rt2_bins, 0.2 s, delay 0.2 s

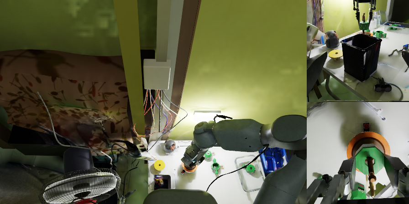R 367 -125 96, -7 7 -99, 69 72 0, 39. L 188 96 128, 67 -74 -9, -74 -67 0, 100. Camera 15 54 1300, 49 1 -87, 2 -100 0

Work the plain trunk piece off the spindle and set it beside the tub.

0 128 128 128 128 128 128 255 128 128 128 128 128 128 1
